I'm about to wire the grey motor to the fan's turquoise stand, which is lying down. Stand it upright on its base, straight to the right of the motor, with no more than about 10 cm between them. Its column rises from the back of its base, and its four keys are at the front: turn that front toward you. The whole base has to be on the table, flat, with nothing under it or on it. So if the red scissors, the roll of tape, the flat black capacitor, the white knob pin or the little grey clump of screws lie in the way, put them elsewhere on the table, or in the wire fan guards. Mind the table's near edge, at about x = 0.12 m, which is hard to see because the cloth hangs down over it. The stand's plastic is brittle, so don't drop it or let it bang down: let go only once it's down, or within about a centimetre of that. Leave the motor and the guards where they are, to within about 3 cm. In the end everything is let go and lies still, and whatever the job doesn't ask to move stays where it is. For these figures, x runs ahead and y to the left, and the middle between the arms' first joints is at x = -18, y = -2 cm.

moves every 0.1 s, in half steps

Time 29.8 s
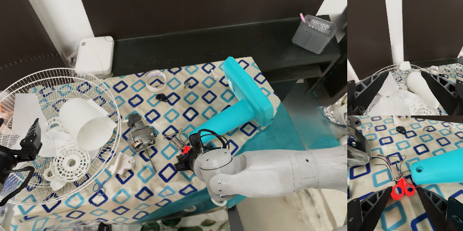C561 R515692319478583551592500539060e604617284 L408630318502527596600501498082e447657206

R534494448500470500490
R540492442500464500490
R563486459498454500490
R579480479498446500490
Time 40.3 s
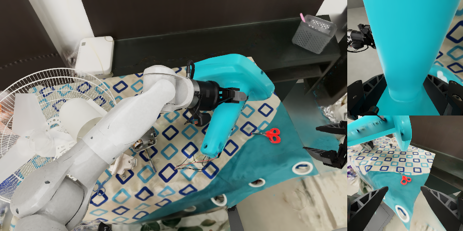C561 R601665321443566549565500576081e627567235 L545647348583550525444574537065e441623271

L481472492455484471490
L481472494455486471490e481498494
L481478496454486475490e480492497
L477486501454486479490
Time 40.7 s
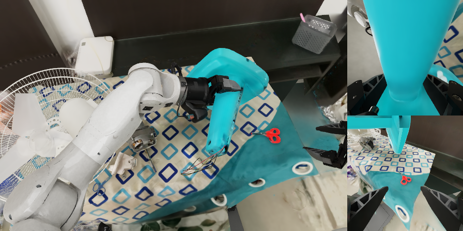C561 R601665321443566549565500576081e627567235 L541642347589542520457590503065e438624269

L482488500452486477490
L481490504452484477490
L481498504451486481490
L483502504453486481490
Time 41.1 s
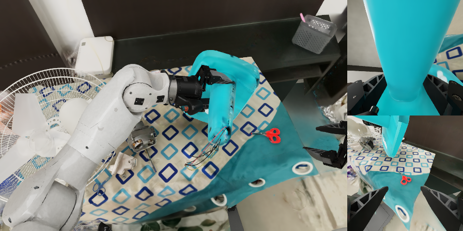C561 R601665321443566549565500576081e627567235 L537641349592535518472590466065e438625268

L484506509453484483490
L484510507450484484490
L484514509450484486490
L488516508451484489490
